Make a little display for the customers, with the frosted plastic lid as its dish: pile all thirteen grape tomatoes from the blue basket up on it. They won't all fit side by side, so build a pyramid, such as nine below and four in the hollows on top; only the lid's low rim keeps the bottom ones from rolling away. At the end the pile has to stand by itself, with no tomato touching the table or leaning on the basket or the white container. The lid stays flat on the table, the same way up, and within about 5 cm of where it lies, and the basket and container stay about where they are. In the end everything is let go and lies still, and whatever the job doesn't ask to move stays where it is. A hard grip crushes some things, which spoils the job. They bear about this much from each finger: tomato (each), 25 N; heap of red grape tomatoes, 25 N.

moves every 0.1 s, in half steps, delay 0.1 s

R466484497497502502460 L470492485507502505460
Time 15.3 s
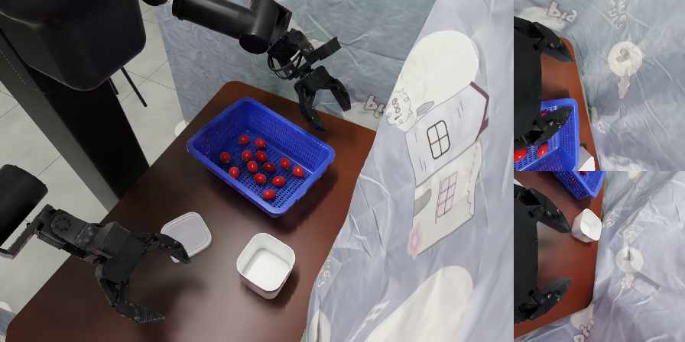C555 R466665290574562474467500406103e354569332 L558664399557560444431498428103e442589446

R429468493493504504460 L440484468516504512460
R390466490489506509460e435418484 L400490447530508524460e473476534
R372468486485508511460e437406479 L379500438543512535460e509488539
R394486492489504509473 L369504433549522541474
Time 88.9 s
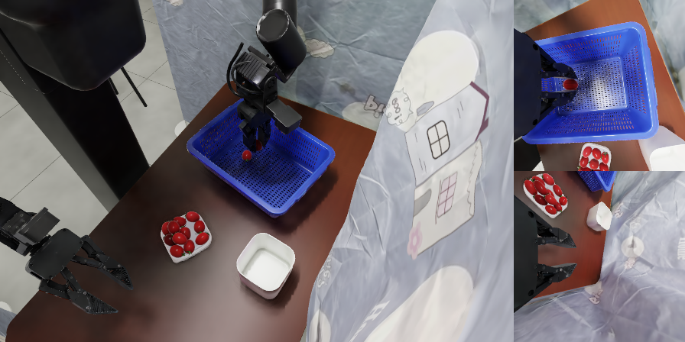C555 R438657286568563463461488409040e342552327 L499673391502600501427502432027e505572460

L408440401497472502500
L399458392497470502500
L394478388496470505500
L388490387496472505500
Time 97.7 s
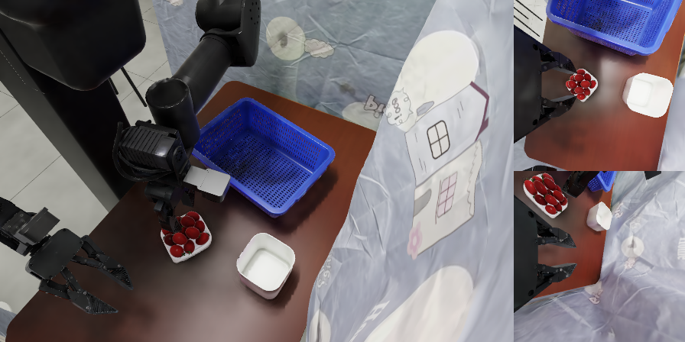C555 R438657286568563463461488409040e342552327 L456670336500600501469501405059e483594415

L498494501
L506500499
hold
hold
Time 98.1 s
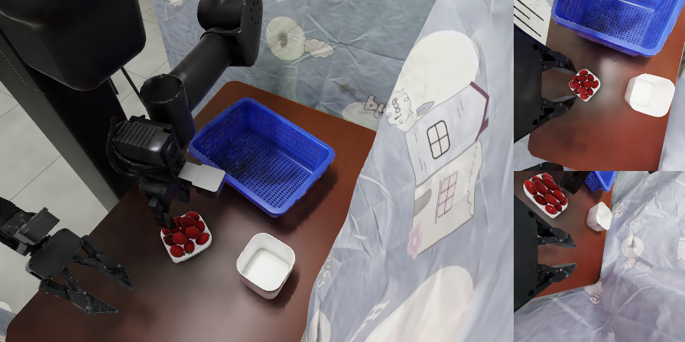C555 R438657286568563463461488409040e342552327 L455669336500600500469500405059e484594415

hold
hold
hold
hold
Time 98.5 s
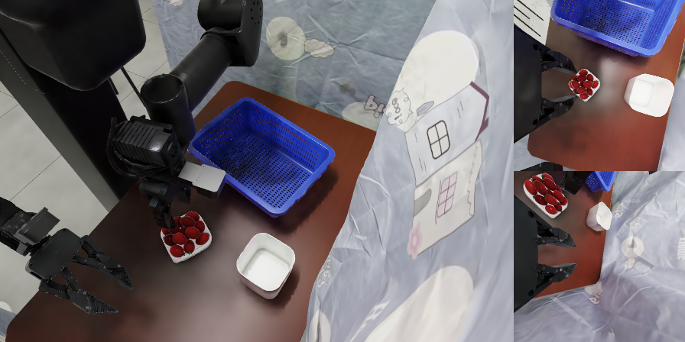C555 R438657286568563463461488409040e342552327 L455669336500600500469500405059e484594415

hold
hold
hold
hold
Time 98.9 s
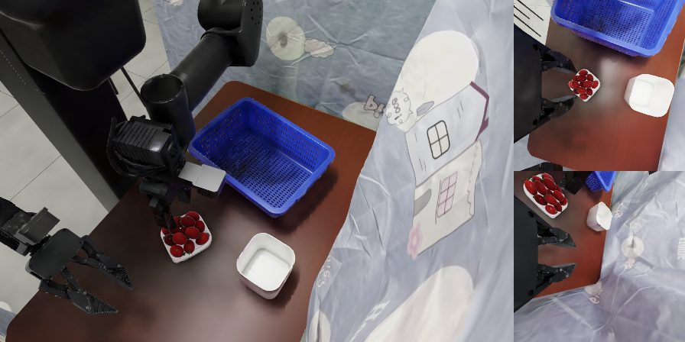C555 R438657286568563463461488409040e342552327 L455669336500600500469500405059e484594415

hold
hold
hold
hold
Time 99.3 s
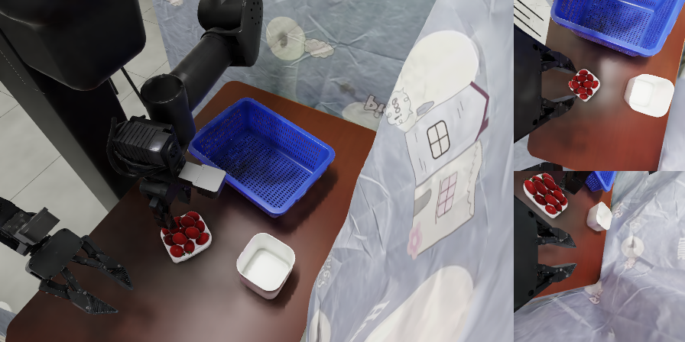C555 R438657286568563463461488409040e342552327 L455669336500600500469500405059e484594415

done
